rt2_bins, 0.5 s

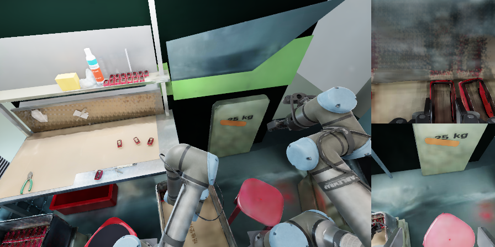R 380 -365 427, 49 -1 -87, -1 -100 1, 88. L 418 10 -215, 49 9 -87, 18 -98 0, 30. Camera -110 67 987, 71 -2 -71, -6 -100 -3

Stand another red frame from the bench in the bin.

0 128 128 128 128 128 128 0 130 117 128 128 128 128 220
